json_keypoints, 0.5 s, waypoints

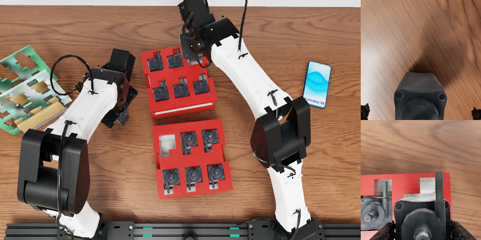R 512 -18 151, 49 6 -87, 17 -98 3, 41. L 348 218 80, 15 20 -97, 83 -55 1, 75. Camera 31 31 903, 32 0 -95, -1 -100 0
{"right": {"points": [453.1, -25.3, 255.8, 506.6, 12.5, 150.7, 517.3, -48.0, 152.3]}, "left": {"points": [330.1, 193.7, 196.0, 387.6, 191.9, 80.5, 308.7, 244.4, 79.3]}}

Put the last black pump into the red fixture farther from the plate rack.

{"right": {"points": [455.8, -24.2, 242.3, 510.0, -8.1, 136.0, 513.7, -27.8, 136.7]}, "left": {"points": [331.9, 191.7, 182.7, 386.2, 190.3, 65.6, 307.4, 243.8, 67.1]}}
